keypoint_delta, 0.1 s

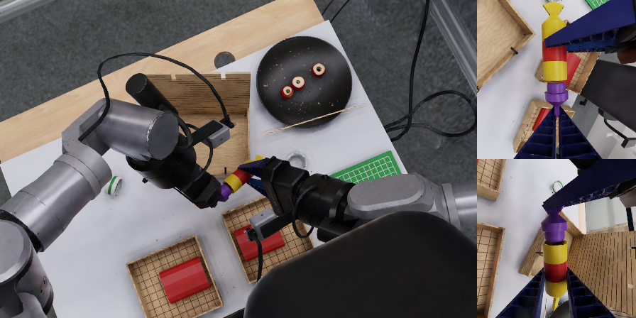R 12 991 136, -74 62 27, -34 -68 65, 30. L -48 968 82, 40 88 -27, 69 -48 -54, 6. Camera 1129, 0 99 17, 100 0 0

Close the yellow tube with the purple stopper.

R500500500496492508504508492 L504502504495502503503497497
